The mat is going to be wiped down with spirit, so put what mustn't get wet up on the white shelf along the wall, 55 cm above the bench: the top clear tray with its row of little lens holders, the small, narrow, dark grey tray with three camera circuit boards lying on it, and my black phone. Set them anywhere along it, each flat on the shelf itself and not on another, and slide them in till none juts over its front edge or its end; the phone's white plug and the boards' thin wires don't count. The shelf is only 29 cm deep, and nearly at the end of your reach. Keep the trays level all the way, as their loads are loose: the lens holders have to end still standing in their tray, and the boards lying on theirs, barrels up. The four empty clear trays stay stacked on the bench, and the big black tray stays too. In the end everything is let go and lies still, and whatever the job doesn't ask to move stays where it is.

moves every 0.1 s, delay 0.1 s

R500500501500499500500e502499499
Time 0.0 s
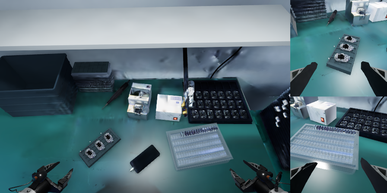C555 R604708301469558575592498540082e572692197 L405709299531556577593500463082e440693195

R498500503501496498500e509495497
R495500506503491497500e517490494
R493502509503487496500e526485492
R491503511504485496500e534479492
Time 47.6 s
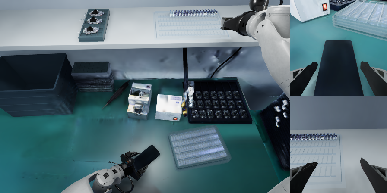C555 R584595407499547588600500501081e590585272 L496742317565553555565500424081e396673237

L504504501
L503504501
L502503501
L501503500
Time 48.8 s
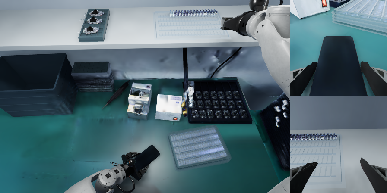C555 R584595407499547588600500501081e590585272 L497746318565553555565500424081e398676237

L502503499
L502501499
L501501500
hold
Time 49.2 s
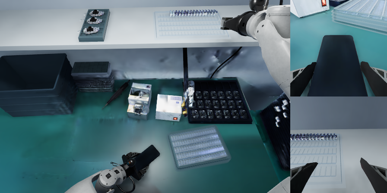C555 R584595407499547588600500501081e590585272 L497747318565553555565500424081e398677238

hold
hold
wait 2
L500500500500500500488
L500499500500500500488
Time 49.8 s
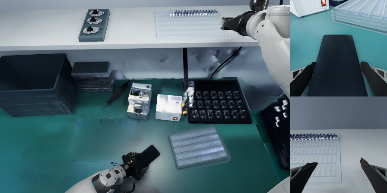C555 R584595407499547588600500501081e590585272 L497747318565553555565500424079e398677238

L500499500500500500460
L500500500500500500460
L500500500500500500460
L500499500500500500460
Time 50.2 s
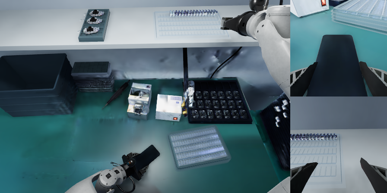C555 R584595407499547588600500501081e590585272 L497747318565553555565500424075e398677238

L500494500
L500488500
L500483501
L500483502
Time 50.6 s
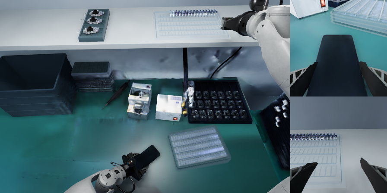C555 R584595407499547588600500501081e590585272 L497745317565554554564499423075e397676237

L500485502
L499491502
L499496502
L500498502
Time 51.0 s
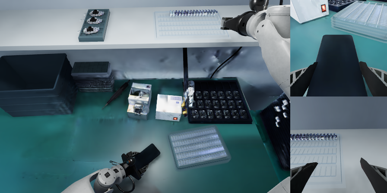C555 R584595407499547588600500501081e590585272 L497741317565553554564499423075e396674237

L500498502
L500498501
hold
hold
hold
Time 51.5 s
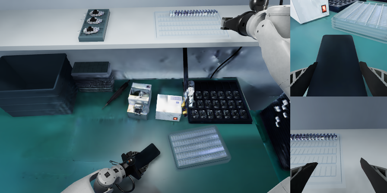C555 R584595407499547588600500501081e590585272 L497740317565553554564500424075e396673237

hold
L497499501e499498500
L490496505e495492500
L479491510498500499490e490484501
L468484516497499499490e485475501
L460474522497498499490e482467500
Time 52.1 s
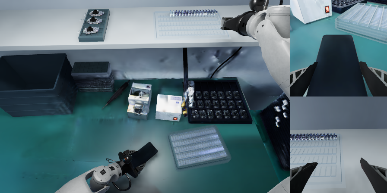C555 R584595407499547588600500501081e590585272 L492738319566553553565496424075e393669237

L456463524498499497490e481459499
L455451526499499496490e481451498
L455440526501499496490e483445497
L460426524503501496490e487440495
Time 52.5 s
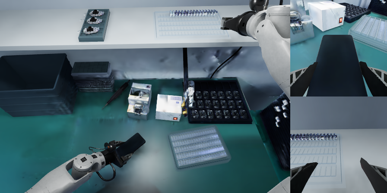C555 R584595407499547588600500501081e590585272 L475721328568551552565489425075e386652237

L467417520504503495490e492437494
L476408515505504495490e497435492
L485402510507505495490e503435490
L498403501507508495490e509436490
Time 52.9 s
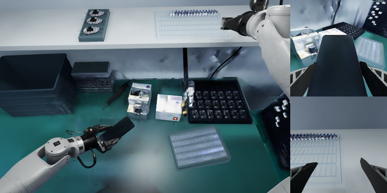C555 R584595407499547588600500501081e590585272 L464685334575541552561487422075e384628234

L507410492506509496490e514440489
L514414487507510497490e518444488
L520423482507511498490e521450488
L523434480506510499490e522456489
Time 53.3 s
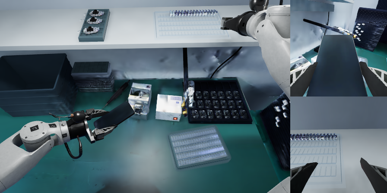C555 R584595407499547588600500501081e590585272 L469648330585530544548490413075e389605230

L523446479505509499490e521463490
L521458481504508499490e519472491
L516471485503506500490e514480494
L510484491502504501490e509488496
